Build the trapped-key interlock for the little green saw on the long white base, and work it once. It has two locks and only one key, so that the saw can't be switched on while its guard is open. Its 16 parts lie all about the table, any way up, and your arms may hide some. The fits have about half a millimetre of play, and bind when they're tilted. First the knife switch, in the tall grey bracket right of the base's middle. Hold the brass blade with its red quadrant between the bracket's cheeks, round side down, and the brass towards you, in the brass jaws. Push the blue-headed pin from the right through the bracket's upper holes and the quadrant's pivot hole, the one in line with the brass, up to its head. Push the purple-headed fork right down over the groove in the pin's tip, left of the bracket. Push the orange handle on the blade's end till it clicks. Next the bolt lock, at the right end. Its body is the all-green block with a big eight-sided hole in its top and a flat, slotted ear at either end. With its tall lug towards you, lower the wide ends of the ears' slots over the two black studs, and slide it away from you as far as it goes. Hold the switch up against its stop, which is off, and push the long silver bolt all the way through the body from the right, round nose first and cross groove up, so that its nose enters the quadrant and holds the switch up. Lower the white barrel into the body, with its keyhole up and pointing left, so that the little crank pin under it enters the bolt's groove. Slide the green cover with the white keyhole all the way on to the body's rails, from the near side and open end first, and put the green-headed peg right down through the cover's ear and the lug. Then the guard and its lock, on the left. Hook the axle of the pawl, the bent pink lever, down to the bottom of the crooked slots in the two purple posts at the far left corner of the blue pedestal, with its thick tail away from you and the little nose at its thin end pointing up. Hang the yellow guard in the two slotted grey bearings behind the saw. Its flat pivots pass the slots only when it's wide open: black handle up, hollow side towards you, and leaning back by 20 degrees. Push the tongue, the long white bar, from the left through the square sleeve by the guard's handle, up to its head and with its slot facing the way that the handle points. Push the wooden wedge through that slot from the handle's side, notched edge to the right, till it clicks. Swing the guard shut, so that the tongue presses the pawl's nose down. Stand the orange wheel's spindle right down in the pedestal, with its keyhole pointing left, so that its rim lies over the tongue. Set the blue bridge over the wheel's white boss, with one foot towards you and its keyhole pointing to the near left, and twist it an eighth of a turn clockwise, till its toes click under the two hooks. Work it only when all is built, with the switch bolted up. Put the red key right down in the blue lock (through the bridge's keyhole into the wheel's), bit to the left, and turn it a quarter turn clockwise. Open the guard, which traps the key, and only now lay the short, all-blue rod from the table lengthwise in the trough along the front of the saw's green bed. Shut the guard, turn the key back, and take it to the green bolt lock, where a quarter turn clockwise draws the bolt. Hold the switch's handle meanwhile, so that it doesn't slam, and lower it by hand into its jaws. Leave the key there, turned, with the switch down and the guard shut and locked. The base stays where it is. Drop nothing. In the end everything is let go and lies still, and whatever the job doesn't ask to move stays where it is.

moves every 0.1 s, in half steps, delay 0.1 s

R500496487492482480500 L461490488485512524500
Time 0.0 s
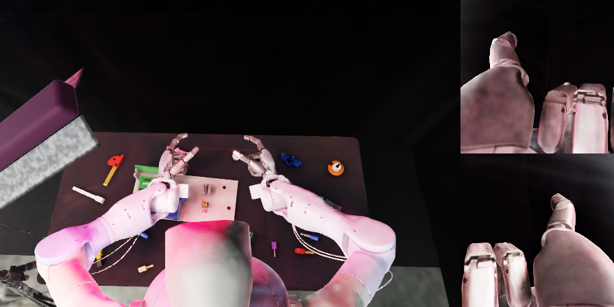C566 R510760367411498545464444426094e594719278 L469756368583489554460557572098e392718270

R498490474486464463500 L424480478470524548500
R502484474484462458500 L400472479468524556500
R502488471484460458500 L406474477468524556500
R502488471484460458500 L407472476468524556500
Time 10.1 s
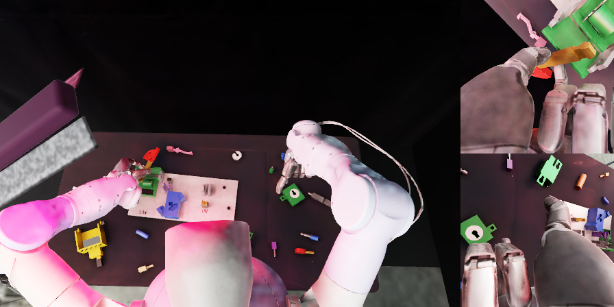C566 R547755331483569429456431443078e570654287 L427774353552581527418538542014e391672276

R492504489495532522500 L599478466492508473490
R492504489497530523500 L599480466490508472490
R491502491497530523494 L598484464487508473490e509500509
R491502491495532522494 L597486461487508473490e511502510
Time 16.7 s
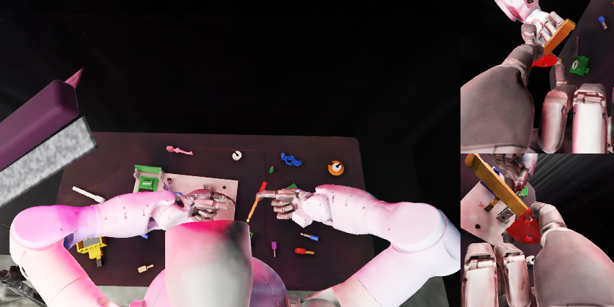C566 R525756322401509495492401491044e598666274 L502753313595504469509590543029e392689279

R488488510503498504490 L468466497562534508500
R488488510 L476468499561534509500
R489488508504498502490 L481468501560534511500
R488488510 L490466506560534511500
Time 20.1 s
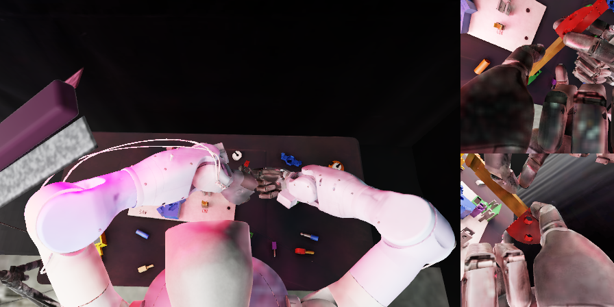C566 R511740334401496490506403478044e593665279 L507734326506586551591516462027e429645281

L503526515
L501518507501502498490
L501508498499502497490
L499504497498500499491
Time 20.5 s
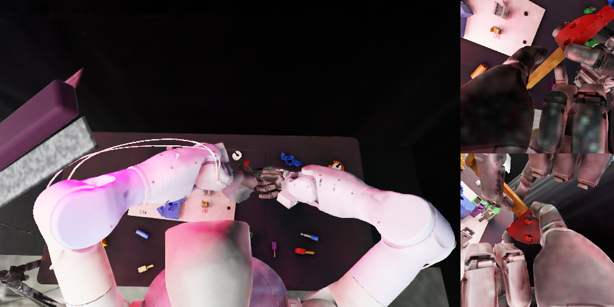C566 R511740334401496490506403478044e593665279 L507738328507585551591516461018e432645282

L499504497500500500495e512492495
L499504497500500500489e512492495
L500502500500500500492
hold
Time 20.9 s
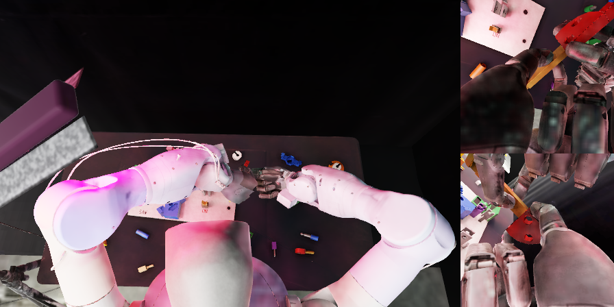C566 R511739334401496490506403478044e593665279 L507739328508586551591515461007e433645282

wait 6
R500500500500500500514
R500500500500500500506
R500500500500500500506
hold
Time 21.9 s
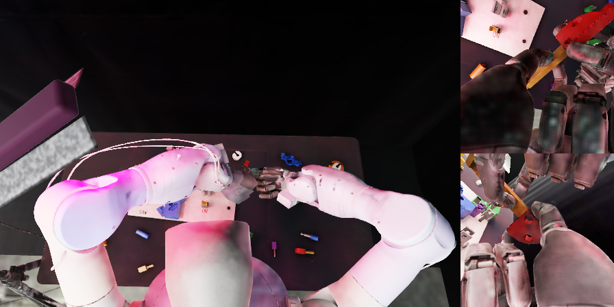C566 R511740334401496490506403478046e593665279 L507739328508586551591515461007e433645282

hold
hold
R499500497499500502512
R499500497499500502512
R500500496500500500506
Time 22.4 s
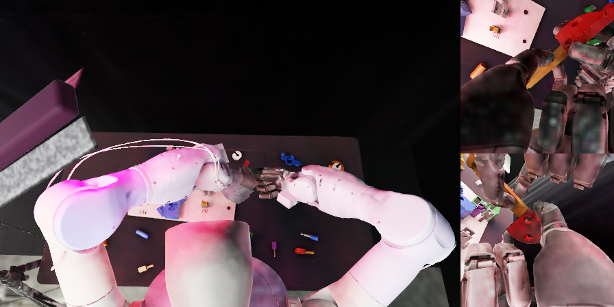C566 R511740334401496490506402479053e593665279 L507739328508586551591515461006e433645282

R500500496
R521502500
R539502503
R545502505
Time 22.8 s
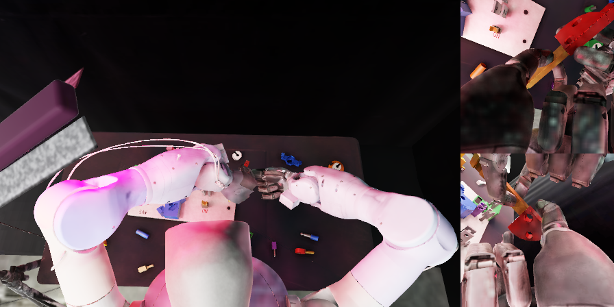C566 R514740334401496490506403479056e594665278 L507739328508586551591515461006e433645282

R546502506
R528502503
R507500499
hold
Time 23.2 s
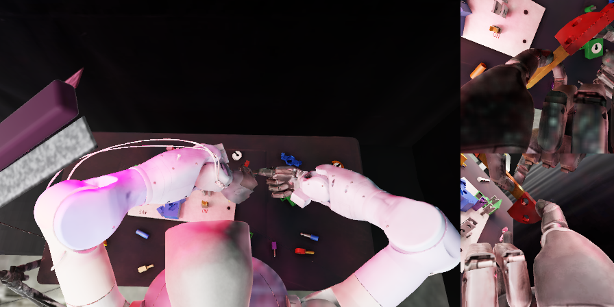C566 R521740335401496490506403478056e597665275 L507739328508586551591515461006e433645282

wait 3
L473536504493492496496
L445570510488482493496
R470534514493506501505 L435582508484478492496
R439568529487514500505 L436582509485480490496
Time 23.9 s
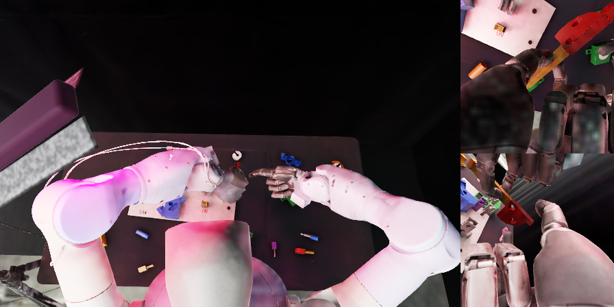C566 R519741335400496491506402480056e596667277 L500749329506588547594510469006e429650285

R430580533485516499506 L436582509485480490496
R430580533484516501505 L435582511485480490496
R430580533484518501507 L435584511485480490496
R430580531485518499505 L435584508485478490496
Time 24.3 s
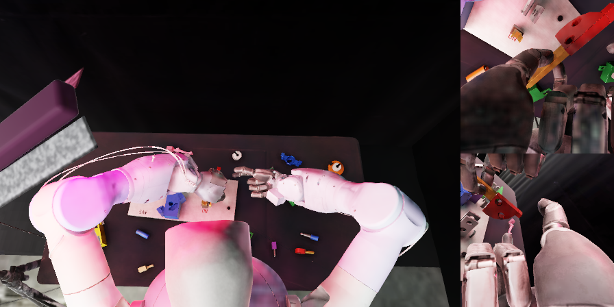C566 R505758342400495504504401490063e585677289 L486766332507592538599499483006e421661289

R430580531485516499500 L462548503491488495496
R430580533484516501500e446576530 L491512500
R459544517491510500500e473548513
R490512502
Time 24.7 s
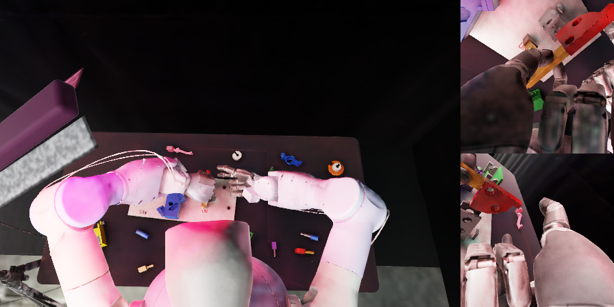C566 R492773349401497516503400501066e574689297 L480774332507594533599496490006e418667291

hold
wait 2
L495508497
L491518495501498503497
L493514496
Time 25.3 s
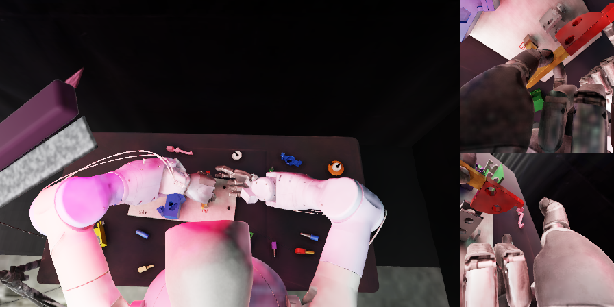C566 R491774349401497517503400501066e574691297 L479775332507594533599496490006e418668291

L498504499
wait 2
L498504499
L498506499
L499508502
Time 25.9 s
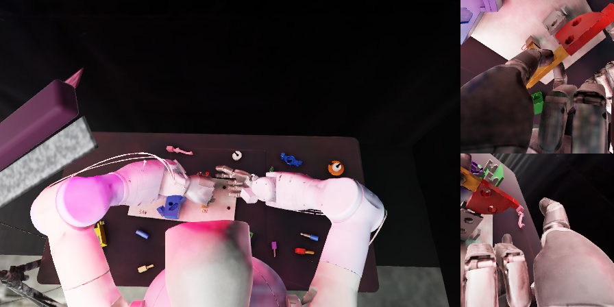C566 R491774349401497517503400501066e574691297 L479777332506594534600497491006e418668291

L499508502
L500508500
L500506500e514496503
L498506499e516496504
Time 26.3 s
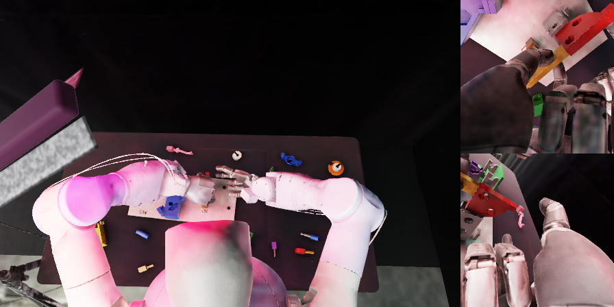C566 R491774349401497517503400501066e574691297 L479778332506594534600497491006e418669292

L500506500
L500506500
L500506500
L499508502
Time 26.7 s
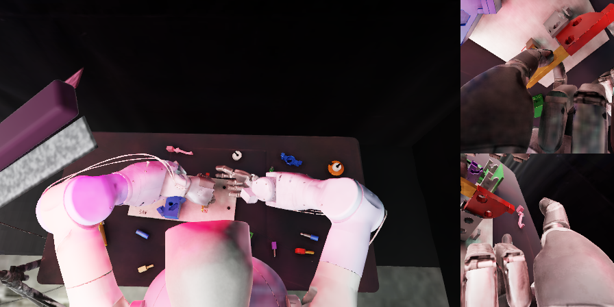C566 R491774349401497517503400501066e574691297 L479780332506594534600497491006e420669292

L500508500
L498508499
L498508499
L500508500e514500503
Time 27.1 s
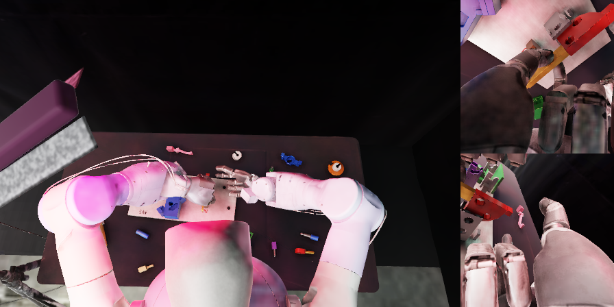C566 R491774349401497517503400501066e574691297 L479781332506594534600497491006e420670293

L500508500e516500504
L499506502
L499508502
L500508500
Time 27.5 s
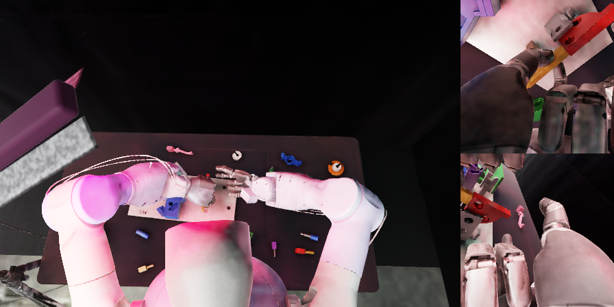C566 R491774349401497517503400501066e574691297 L479783332506594534600497491006e422670293

L498508499
L498508499
L498508499
L498508499
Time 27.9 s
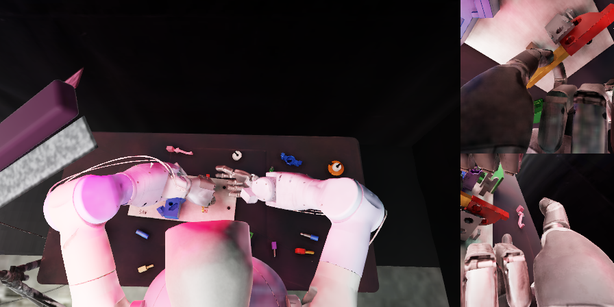C566 R491774349401497517503400501066e574691297 L479784332506594534600497491006e422672294

L498508499
L498510499
L500500500
L500500500
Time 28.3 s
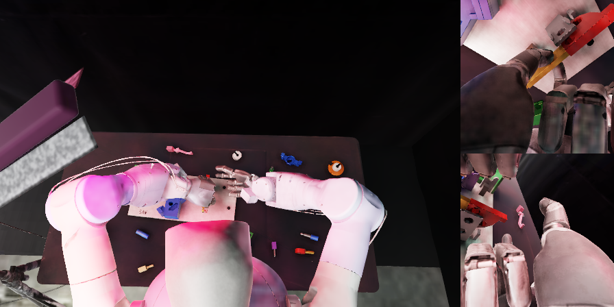C566 R491774349401497517503400501066e574691297 L479785332506594534600497491006e423673294

hold
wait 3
L498504499
L498506499
L498508499
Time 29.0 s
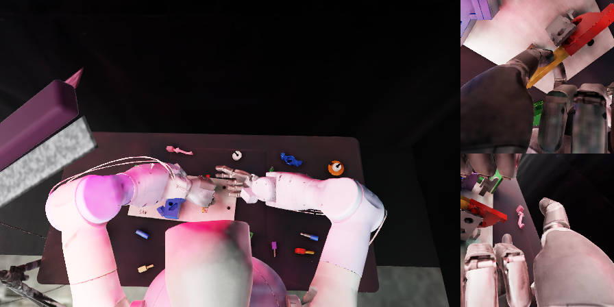C566 R491774349401497517503400501066e574691297 L479785332506594534600497491006e423673294

L498508499
L498504499
L498504499
L498506499
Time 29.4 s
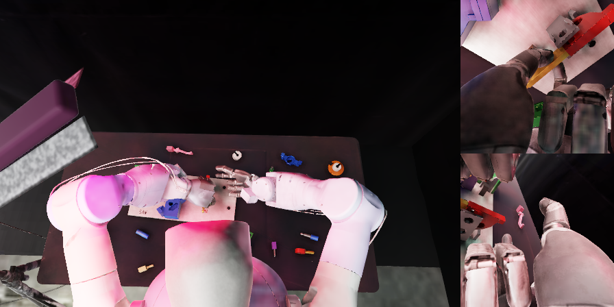C566 R491774349401497517503400501066e574691297 L479787332506594534600497491006e423674294

L498508499
L500508500
L500508500e512500502
L498508499e512500502
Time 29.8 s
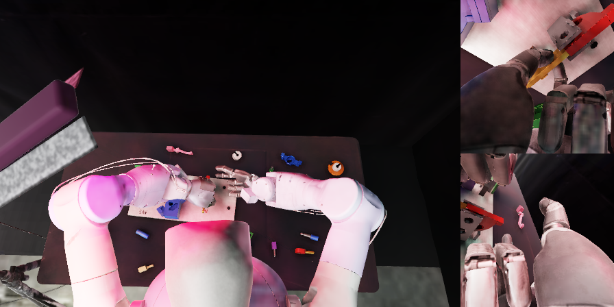C566 R491774349401497517503400501066e574691297 L479788332506594534600497491006e423675295

L498506499
hold
hold
hold
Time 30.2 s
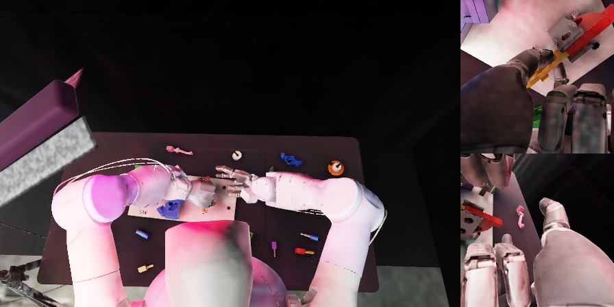C566 R491774349401497517503400501066e574691297 L478789332506594534600497491006e425675295

hold
L500502500497500501497
hold
hold
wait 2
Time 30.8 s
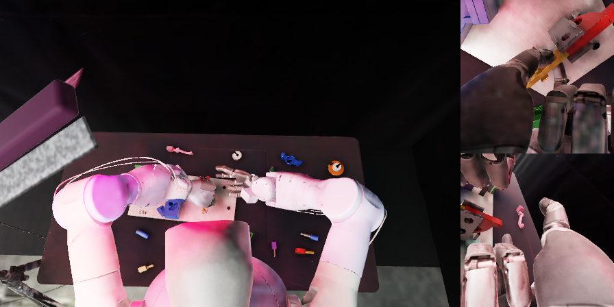C566 R491774349401497517503400501066e574690297 L478789332506594533600497491006e425675295

hold
R540506476516492486496
R579512453530484473500
R595512448535482469493
R593512447536482469495
R593512447536484469493
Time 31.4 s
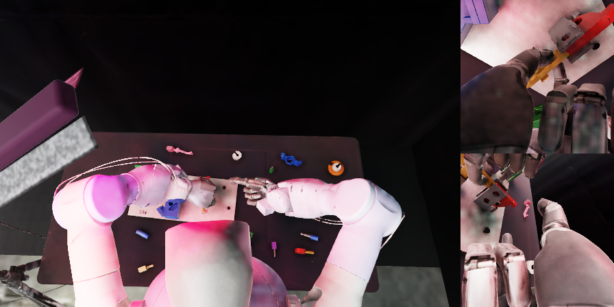C566 R507777339401514506485403478061e580683294 L478789332506594533600497491006e425675295

R594514446535484469495e547472466
R594514446535482469493e553480460
R593512447536482469495
R593512447536482469492
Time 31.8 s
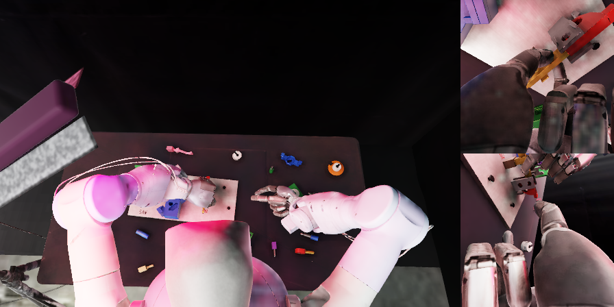C566 R527780327407536500469419450051e590677287 L478789332506594533600497491006e425675295

R593514447535484469495e553490451
R592514447535484469493e559496443
R594514446536484469495
R592512445536482469493
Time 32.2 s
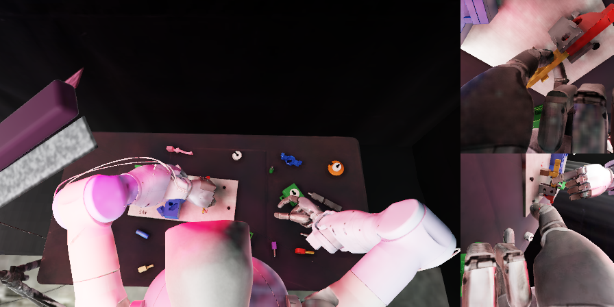C566 R547783315418557501461445426040e599675277 L478789332506594533600497491006e425675295

R592512445535482469500e538500454
R592514447535482469500e542506445
R593514447536484469500
R594514446537484468500
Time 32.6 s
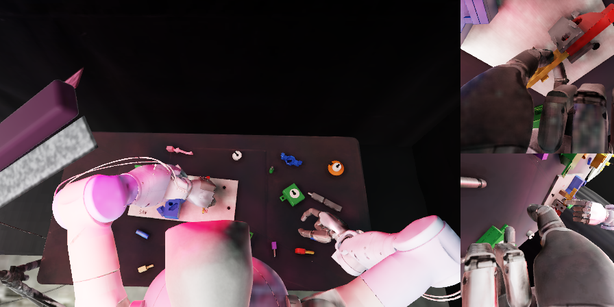C566 R567786303433574509463477410034e606675268 L478789332506594533600497491006e425675295

R592516445536484469500
R553508469520490483500
R513502493
hold
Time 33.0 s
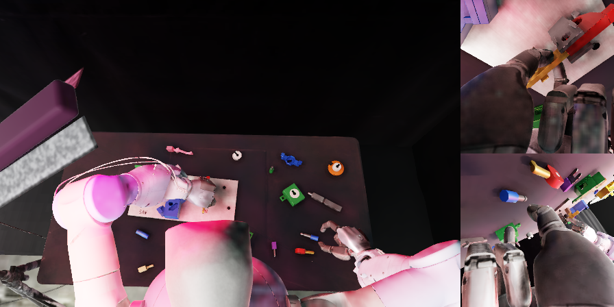C566 R581789295445582518470501405034e612678258 L478789332506594533600497491006e425675295

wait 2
R492524503
R484548505500502500500
R485554503
R486550504e521556461
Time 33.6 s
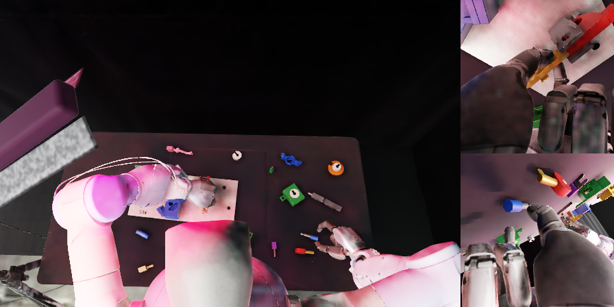C566 R579795296445582519469501405034e614683257 L478789332506594533600497491006e425675295

R490528502500502500491e520536454
R497510501500502500491
R496502503499500502491
R497500501499500502495e508506472
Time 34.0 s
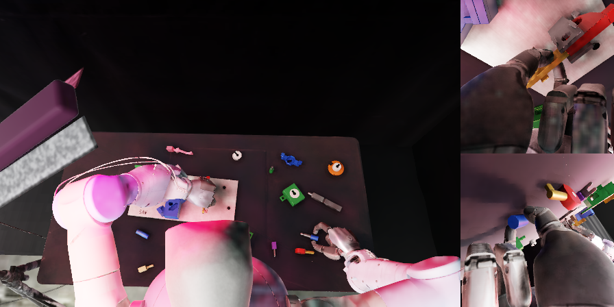C566 R577800297445582519469501405023e616690252 L478789332506594533600497491006e425675295

R497500501500500500479e507506474
R502500501500502500481
R500500500500500500488
R500500500500500500488
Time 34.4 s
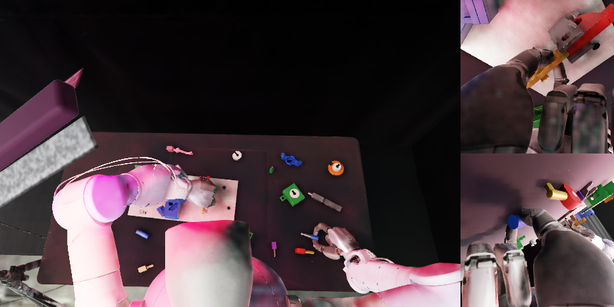C566 R577800297445581519469501405014e617690249 L478789332506594533600497491006e425675295

R500500500500500500488
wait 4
R488478505496500500490
R476454512492498503490
R441464534486496506490e492468519
R410484550476494508490e494496520
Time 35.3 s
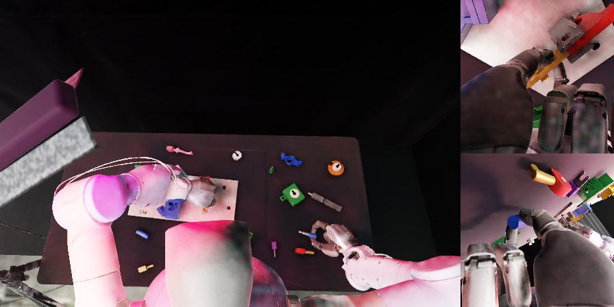C566 R572795299444581514470496405014e616686253 L478789332506594533600497491006e425675295

R400490551473494508490
R399490551473494508490
R400492549473494508490
R398492548473494508490
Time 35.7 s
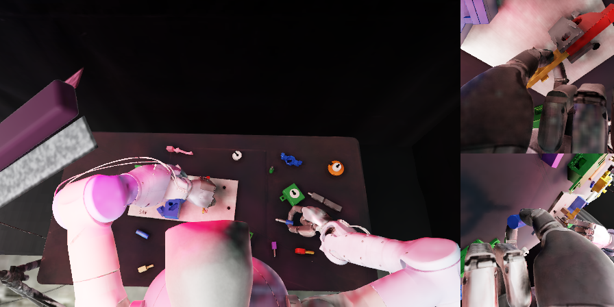C566 R552792310438579496474475407014e611685262 L478789332506594533600497491006e425675295

R397492550473492508490
R399492551473492508490
R399492551473494508490
R397492550473494508490
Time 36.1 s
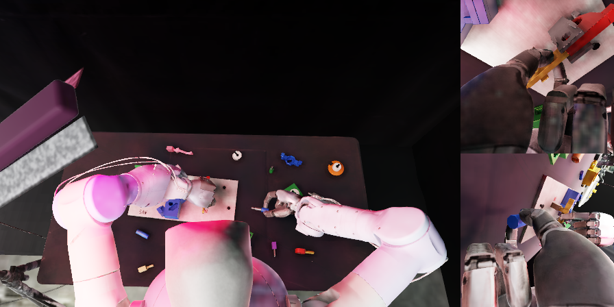C566 R530790322434572478481455413014e600687279 L478789332506594533600497491006e425675295

R397492550473492508490
R397492550473492508490
R397492550473494508490
R395492549472494510490
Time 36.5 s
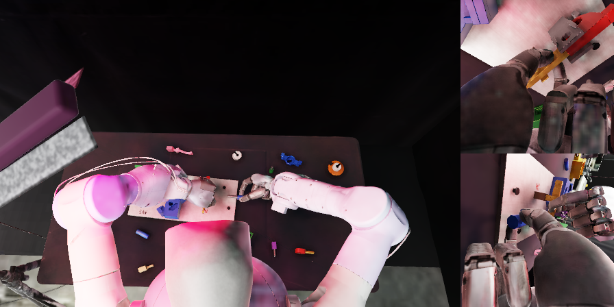C566 R508788333431561461488437423014e585690292 L478789332506594533600497491006e425675295

R439496526486496506490
R485500503
hold
hold
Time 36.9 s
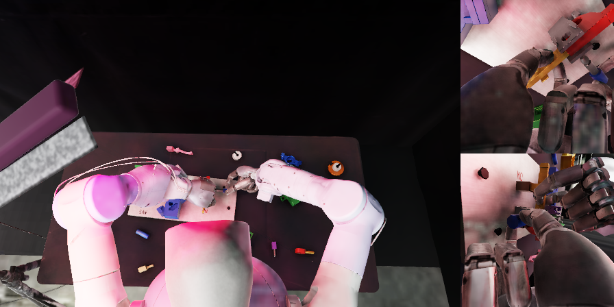C566 R498787338430555454492430429014e575694297 L478789332506594533600497491006e425675295

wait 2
R490500502
R480502503501500503490
R486502501
R496500500
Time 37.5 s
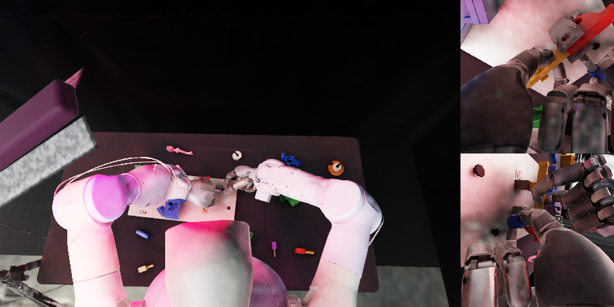C566 R496787338430555454492430429014e574695297 L478789332506594533600497491006e425675295

hold
hold
R496500503
R495500502
R493500501
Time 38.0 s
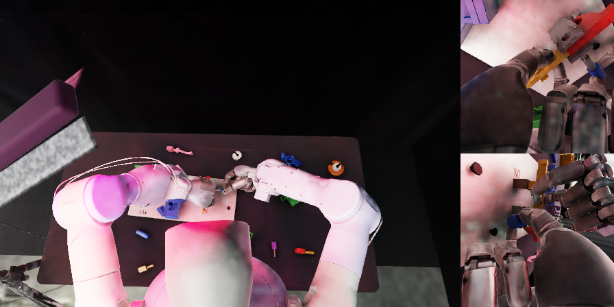C566 R495787338429554454493430429014e574695297 L478789332506594533600497491006e425675295

R493500501
R495500502
R495500502
R494500499
